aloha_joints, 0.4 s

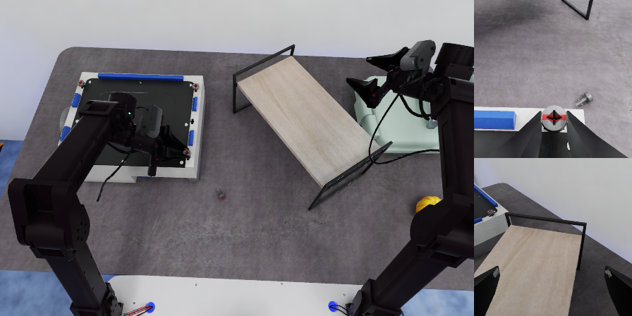R joints -15 109 107 -36 -57 -34, 507 -291 307, 62 70 -35, 74 -67 -3, 88. L joints -3 112 89 -62 56 83, 371 134 151, -1 -82 -58, -100 0 2, 20. Camera -6 6 861, 45 -1 -89, 0 -100 1
[-0.059, 1.946, 1.548, -1.082, 0.971, 1.449, 0.22, -0.260, 1.900, 1.865, -0.634, -0.997, -0.591, 1.00]

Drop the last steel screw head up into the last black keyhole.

[-0.059, 1.947, 1.545, -1.079, 0.968, 1.451, 0.34, -0.260, 1.900, 1.865, -0.634, -0.997, -0.591, 1.00]
